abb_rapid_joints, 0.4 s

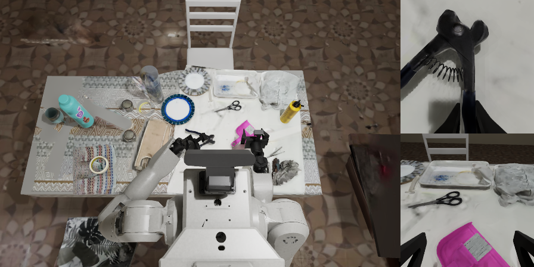R joints 30 -3 -2 125 -3 -25 1, 457 -227 152, 94 3 -34, 4 -100 0, 89. L joints -3 33 -33 -114 -11 51 42, 403 55 41, 25 -48 -84, -90 -44 -2, 16. Camera -15 51 1409, 34 0 -94, 1 -100 1
T_ROB_R: MoveAbsJ [29.8,-3.1,-1.6,125.0,-3.1,-25.4,1.0], vmax, fine, tool0;
T_ROB_R: g_MoveTo 89.0;
T_ROB_L: MoveAbsJ [-3.0,32.6,-32.7,-113.9,-11.1,50.9,42.4], vmax, fine, tool0;
T_ROB_L: g_MoveTo 15.7;

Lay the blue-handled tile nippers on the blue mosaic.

T_ROB_R: g_MoveTo 89.7;
T_ROB_L: MoveAbsJ [2.1,36.0,-31.9,-113.1,-9.6,48.4,48.5], vmax, fine, tool0;
T_ROB_L: g_MoveTo 0.0;
